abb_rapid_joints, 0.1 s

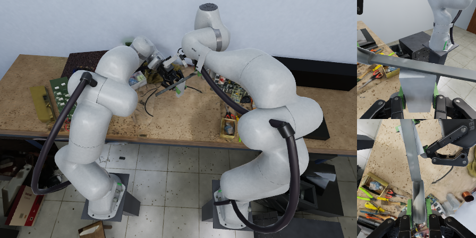R joints 10 3 13 -105 -2 108 -98, 536 -109 354, 2 0 -100, 85 53 1, 23. L joints -37 31 29 -95 -67 73 132, 469 -30 288, -61 -71 -36, -77 63 6, 42. Camera -175 -32 1109, 49 1 -87, 6 -100 2
T_ROB_R: MoveAbsJ [9.8,2.5,13.2,-104.6,-1.6,108.1,-97.7], vmax, fine, tool0;
T_ROB_R: g_MoveTo 22.7;
T_ROB_L: MoveAbsJ [-37.2,31.1,28.9,-95.0,-67.3,72.9,132.5], vmax, fine, tool0;
T_ROB_L: g_MoveTo 42.1;

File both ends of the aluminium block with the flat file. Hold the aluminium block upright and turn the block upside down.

T_ROB_R: MoveAbsJ [11.2,2.2,14.1,-105.3,-5.4,109.0,-95.7], vmax, fine, tool0;
T_ROB_R: g_MoveTo 0.1;
T_ROB_L: g_MoveTo 2.1;
